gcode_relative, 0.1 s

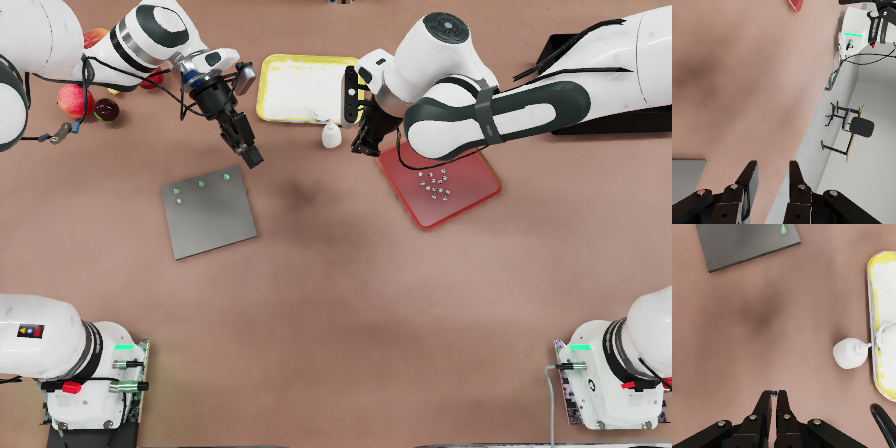R 409 -20 169, -1 35 -94, 100 -1 -2, 8. L 377 198 171, -74 -51 -44, -23 -43 87, 29. Camera -93 15 1045, 35 1 -94, 0 -100 -1

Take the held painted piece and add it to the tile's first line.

T1 G91 G1 X-0.5 Y17.3 Z6.8 A4.8 B-0.6 C0.4 S0.2
T2 G91 G1 X1.7 Y-16.4 Z6.1 A-4.9 B2.3 C1.5 S29.6
